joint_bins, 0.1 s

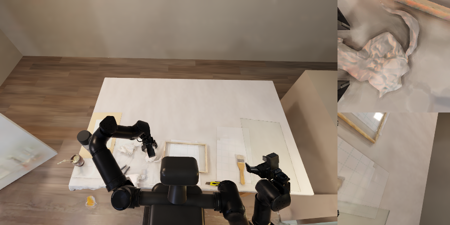R joints 26 -23 -65 -156 6 76 91, 248 -432 257, 75 30 -59, 38 -92 1, 107. L joints 72 144 34 -104 -2 -10 -43, 391 199 11, -4 -2 -100, -34 94 0, 75. Camera -113 18 1270, 55 4 -83, 5 -100 -1

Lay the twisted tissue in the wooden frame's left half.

128 128 128 128 128 128 128 255 128 128 128 128 128 128 128 176
